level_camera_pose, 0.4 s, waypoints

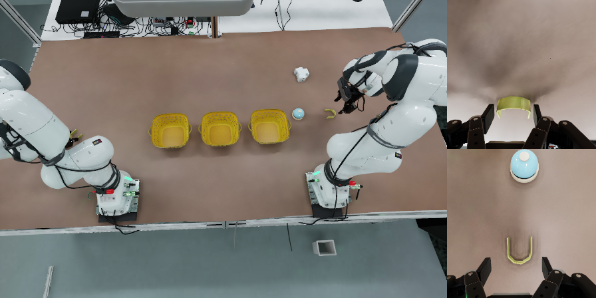R 612 1116 692, -22 97 -3, -10 1 100, 74. L -830 1179 553, 45 71 54, -77 0 64, 60. Camera 1197, -1 93 37, 100 1 0
R653779423478597497490501600074 L292795388545571554423500564060

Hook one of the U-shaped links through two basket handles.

R653779423478597497490501600075 L293794388545571554423500564009
